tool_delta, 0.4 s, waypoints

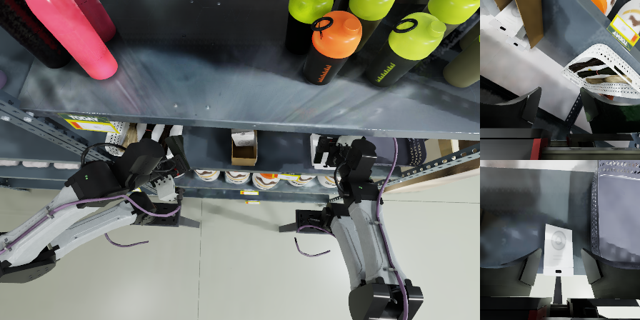R 314 748 290, 2 54 84, 100 -2 -1, 87. L -207 633 251, 33 77 55, -83 52 -23, 87. Camera 831, 0 95 31, 100 0 0

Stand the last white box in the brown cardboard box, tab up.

R498501503498501502501 L504513495500502497501
